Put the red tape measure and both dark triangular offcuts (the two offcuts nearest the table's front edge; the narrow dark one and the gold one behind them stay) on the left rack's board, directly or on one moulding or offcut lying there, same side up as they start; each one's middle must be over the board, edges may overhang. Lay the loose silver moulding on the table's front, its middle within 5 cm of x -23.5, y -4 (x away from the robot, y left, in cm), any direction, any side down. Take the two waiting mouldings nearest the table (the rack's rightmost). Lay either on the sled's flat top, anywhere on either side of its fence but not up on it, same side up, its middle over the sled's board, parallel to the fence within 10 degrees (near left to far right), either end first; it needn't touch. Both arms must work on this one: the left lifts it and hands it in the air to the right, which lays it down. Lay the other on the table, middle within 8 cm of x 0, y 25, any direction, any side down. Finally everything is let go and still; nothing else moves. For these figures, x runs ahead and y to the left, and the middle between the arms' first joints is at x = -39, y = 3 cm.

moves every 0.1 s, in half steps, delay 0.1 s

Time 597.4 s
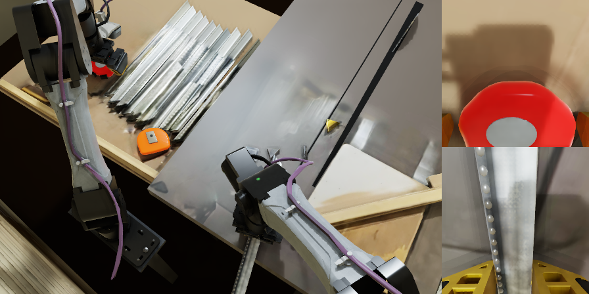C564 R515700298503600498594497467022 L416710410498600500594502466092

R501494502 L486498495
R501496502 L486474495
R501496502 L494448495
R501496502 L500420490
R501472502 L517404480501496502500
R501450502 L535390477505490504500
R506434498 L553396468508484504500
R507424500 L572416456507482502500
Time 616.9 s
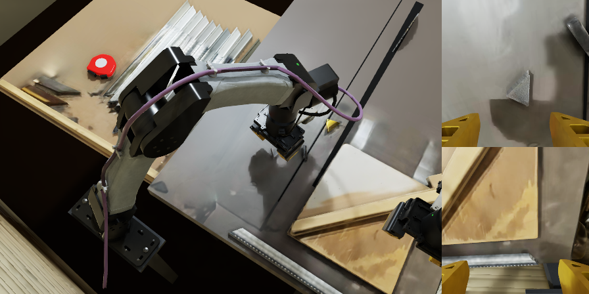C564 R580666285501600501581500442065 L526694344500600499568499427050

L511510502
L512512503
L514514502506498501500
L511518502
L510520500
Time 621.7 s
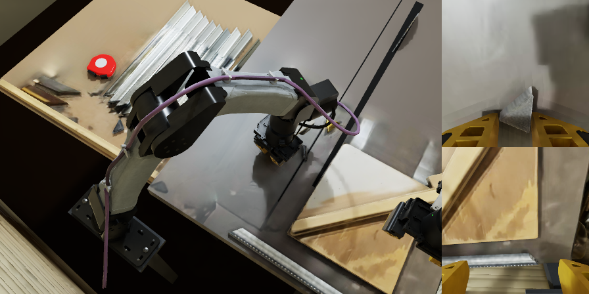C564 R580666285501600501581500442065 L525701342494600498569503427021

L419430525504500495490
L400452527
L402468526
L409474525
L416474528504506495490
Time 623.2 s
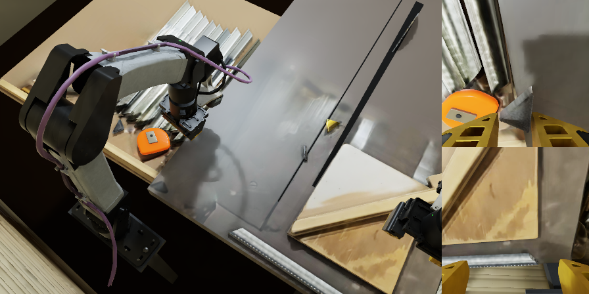C564 R580666285501600501581500442065 L474694354494600496573502432021

L418482527508512494490
L418482527508512494490
L419482528508512494490
L418484527506512495490
L418484527508512497490
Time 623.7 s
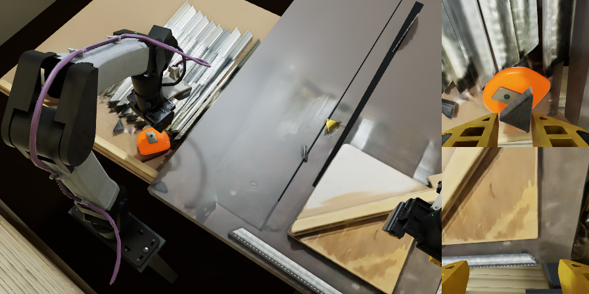C564 R580666285501600501581500442065 L457694359495600496574501433021

L416484525508512497490
L416486525508512497490
L416486528508512497490
L417486529508512497490
L418486534508512497490
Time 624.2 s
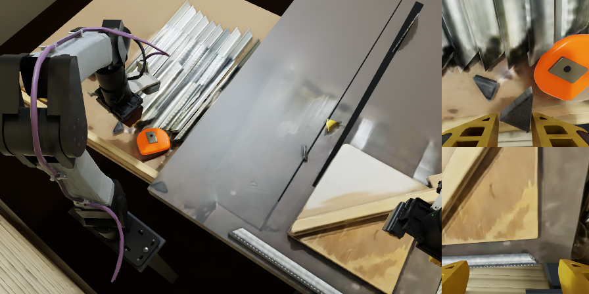C564 R580666285501600501581500442065 L439694362496600496574500433021

L417488539509512498490
L415490543509512498490
L425510541509512498490
L436528535507512500490
L462522529508510501490
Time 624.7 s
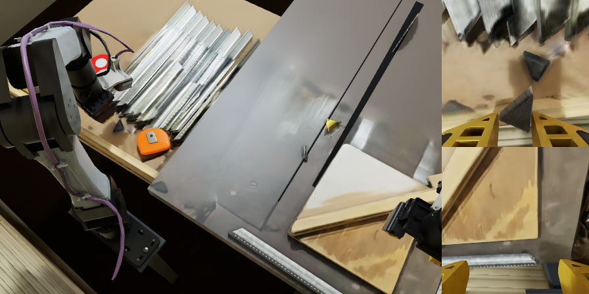C564 R580666285501600501581500442065 L424697365497600495574499433021

L476526525510510500490
L487528522510508500490
L490538513507504500490
L494536505
L494528505
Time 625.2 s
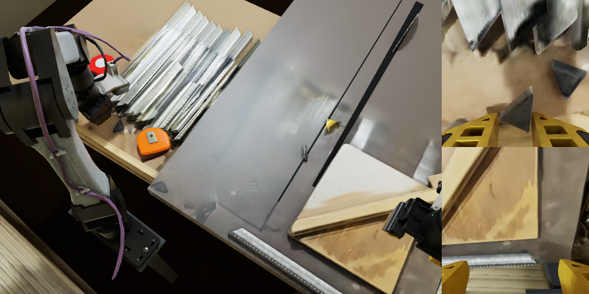C564 R580666285501600501581500442065 L420704368497600497572500430021

L492520509506502498490
L493518508
L494518505
L494516502
L496516501
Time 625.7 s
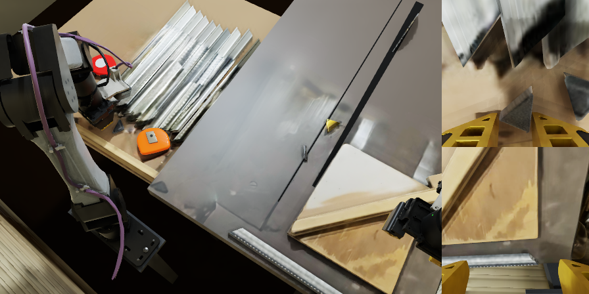C564 R580666285501600501581500442065 L420709368496600498572501430021

L496514501
L496512501
L496512498
L496512498
L496512498
L496512498
L496512498
L496512498
L496512498
L496512498502502499514
L496512498502502499513
L496512498502502499511
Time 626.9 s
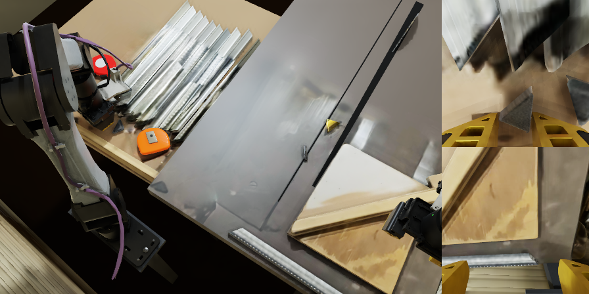C564 R580666285501600501581500442065 L420710368496600498572501430026

L500500500500500500500
L500500500
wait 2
L500478500
L500456500
L508430504
L516406508
L536400525503498498500
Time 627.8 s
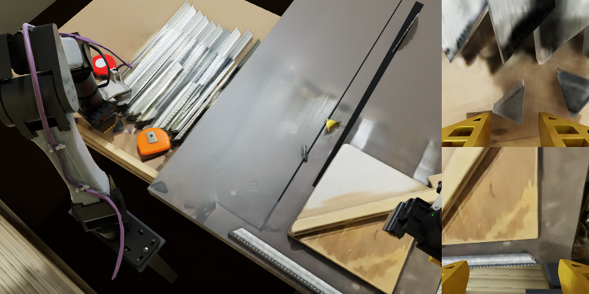C564 R580666285501600501581500442065 L421707367496600496572500430032

L555410527502496496500
L571436522497494492500
L579454516496490491500
L582466519496488491500
L585476524496486488500
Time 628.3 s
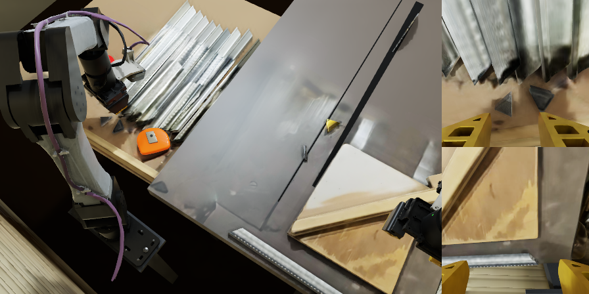C564 R580666285501600501581500442065 L432697374495600497571501430032

L588482527495486486500
L588484527495486486500
L588482527495486486493
L589482529496486485493
L589482526494486485500
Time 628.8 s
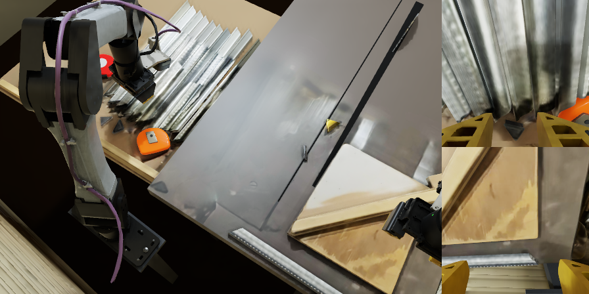C564 R580666285501600501581500442065 L447696380498600496574499433028

L589482526494486485500
L589482526494486485500
L589480526494488485500
L590480523492488486500
L590482523492488486500
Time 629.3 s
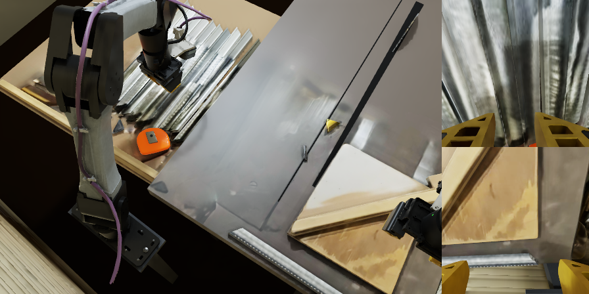C564 R580666285501600501581500442065 L463697387502600495577495436026

L588482521492488486500
L587482520492488486500
L587482520490488487500
L584482519490488487500
L562482509490490487500
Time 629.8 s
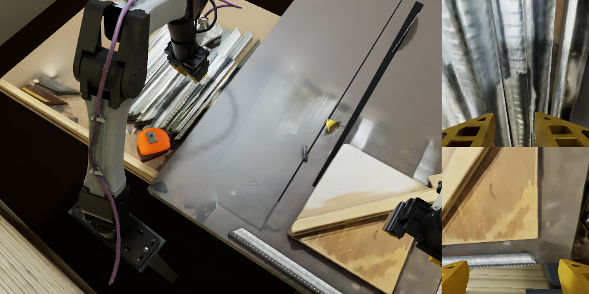C564 R580666285501600501581500442065 L480697395506600495579492439026

L550492503489492488500
L541500502490492490500
L545506507493494490500
L541502502493496490500
L530502500494498489500
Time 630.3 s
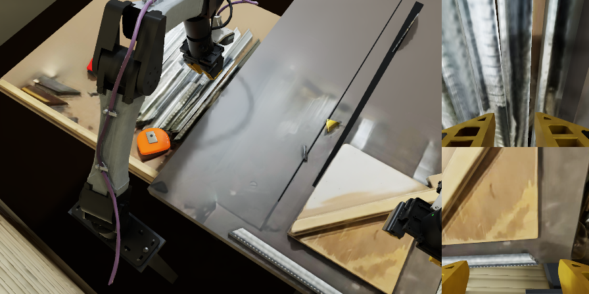C564 R580666285501600501581500442065 L488699397508599493581489443026

L522500503497498490500
L517502502497498490500
L515506504498498491500
L518508504498498491500
L517512502498498491500
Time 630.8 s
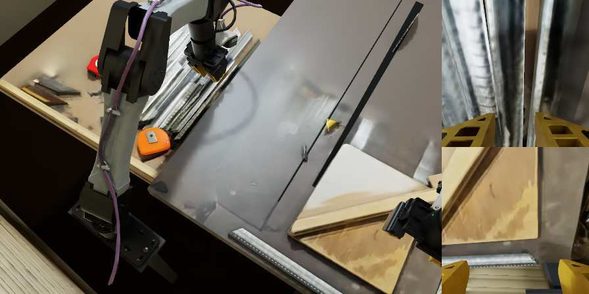C564 R580666285501600501581500442065 L490702397509599492582488443026

L517512502498500491500
L516506501498500491500
L513504498497500492500
L512500496497500492500
L514500495497500492500
